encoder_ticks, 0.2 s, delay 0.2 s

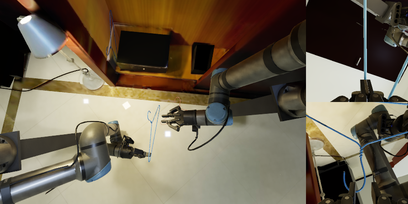R joints -201 -42 126 -56 81 17, 24 -70 511, 13 87 -48, -89 32 33, 26. L joints -176 -213 -55 107 72 -122, -166 47 383, -21 -93 31, 50 17 85, 2. Camera 8 3 1303, 15 -4 -99, -18 -98 1
-236,1567,3481,1412,2966,2238,26,50,-374,1419,3265,2867,657,2

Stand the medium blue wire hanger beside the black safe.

-210,1644,3360,1446,2996,2249,27,50,-374,1419,3265,2867,657,0
